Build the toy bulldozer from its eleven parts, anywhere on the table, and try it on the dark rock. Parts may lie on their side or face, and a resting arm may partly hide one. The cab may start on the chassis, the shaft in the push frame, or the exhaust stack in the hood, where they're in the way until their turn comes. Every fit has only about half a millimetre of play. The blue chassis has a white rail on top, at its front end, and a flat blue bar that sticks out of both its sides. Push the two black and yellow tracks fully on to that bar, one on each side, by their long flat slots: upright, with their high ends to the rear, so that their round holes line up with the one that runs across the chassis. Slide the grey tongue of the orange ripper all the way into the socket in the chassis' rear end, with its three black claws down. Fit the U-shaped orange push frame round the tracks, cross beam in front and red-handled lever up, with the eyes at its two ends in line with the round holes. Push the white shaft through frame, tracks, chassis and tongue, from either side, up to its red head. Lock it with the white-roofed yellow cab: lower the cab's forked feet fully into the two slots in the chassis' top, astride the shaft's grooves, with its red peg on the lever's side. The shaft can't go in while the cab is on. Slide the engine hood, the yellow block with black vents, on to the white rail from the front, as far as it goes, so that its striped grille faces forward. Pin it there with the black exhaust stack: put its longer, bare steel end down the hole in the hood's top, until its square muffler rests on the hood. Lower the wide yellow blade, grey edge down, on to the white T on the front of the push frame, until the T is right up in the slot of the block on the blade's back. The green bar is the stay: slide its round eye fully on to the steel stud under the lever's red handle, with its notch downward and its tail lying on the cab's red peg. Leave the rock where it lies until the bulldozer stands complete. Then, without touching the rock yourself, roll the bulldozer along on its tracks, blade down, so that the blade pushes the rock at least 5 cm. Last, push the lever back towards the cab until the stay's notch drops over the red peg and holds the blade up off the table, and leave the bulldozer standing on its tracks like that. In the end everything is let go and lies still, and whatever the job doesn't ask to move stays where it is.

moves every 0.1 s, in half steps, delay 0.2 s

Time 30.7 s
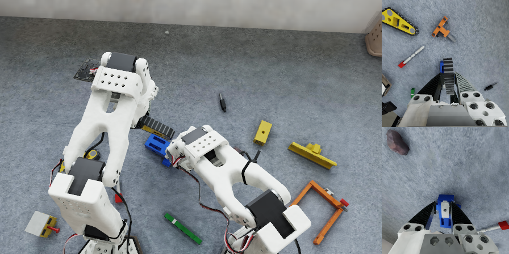C566 R495633293486597521446510416014 L482617308501600503542497591016

R501484507 L554526531508512497490
R501484507 L538524522504508497490
R499488511505502503490 L520528514500500500490
R499490511507502504490 L509536509495498502490
R499490511505500503490 L506536505494498504490
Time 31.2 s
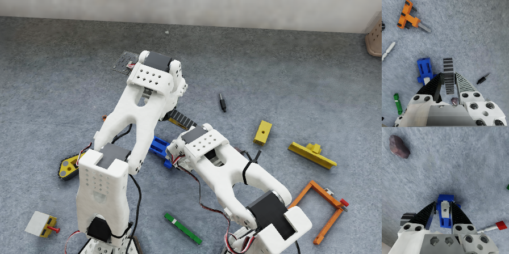C566 R496633292488598518446509416014 L493622315503600508551492586016

R499490511 L506524505497498501490
R499490511 L504520504497498501490
R498492508 L502514505
R501496503 L497506501
R501498503 L493502496500498500490
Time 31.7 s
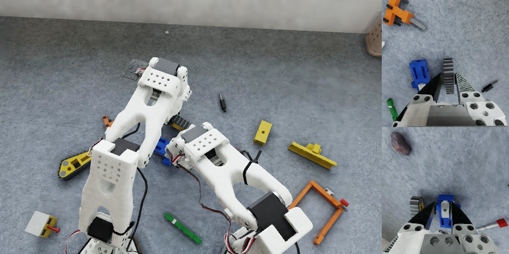C566 R495632293487597520446510416014 L494630315501600502552498586016

L489506490
L491500495
L491498495
L492498494
L495498497
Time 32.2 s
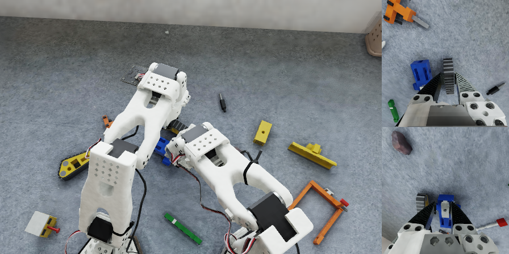C566 R495631293487597520447510416014 L493631313500600501552499586016

hold
L496498503
L498498504
L498498504
L496498503
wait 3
